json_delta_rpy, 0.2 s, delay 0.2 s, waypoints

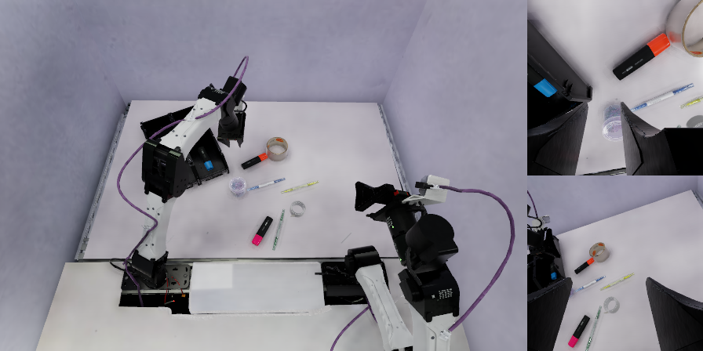R 136 -286 337, 100 4 -9, 1 -93 -38, 82. L 429 74 130, 30 -13 -94, -13 -99 9, 36. Camera -183 2 942, 51 -3 -86, -2 -100 2

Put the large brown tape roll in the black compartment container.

{"right": {"position": {"x": 0.0, "y": 0.0, "z": 0.2}}, "left": {"position": {"x": 15.0, "y": -136.8, "z": 5.6}, "rotation": {"roll": -0.1, "pitch": -20.2, "yaw": -40.0}}}
